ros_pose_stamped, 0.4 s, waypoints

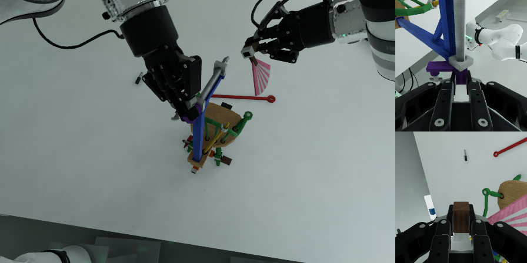R 564 -68 400, 22 75 -62, -22 -58 -78, 21. L 333 49 437, -51 -47 -72, -27 -71 66, 18. Camera 140 8 756, 45 5 -89, 14 -99 1
right_pose: {position: {x: 0.5642, y: -0.0676, z: 0.3996}, orientation: {x: -0.888, y: 0.149, z: -0.052, w: 0.433}}
right_gripper: {position: 0.0207}
left_pose: {position: {x: 0.3334, y: 0.0492, z: 0.4366}, orientation: {x: 0.900, y: -0.220, z: -0.208, w: 0.313}}
left_gripper: {position: 0.0184}

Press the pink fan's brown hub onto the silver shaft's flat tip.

right_pose: {position: {x: 0.5462, y: -0.0360, z: 0.4292}, orientation: {x: -0.894, y: 0.150, z: -0.061, w: 0.418}}
right_gripper: {position: 0.0004}
left_gripper: {position: 0.0000}
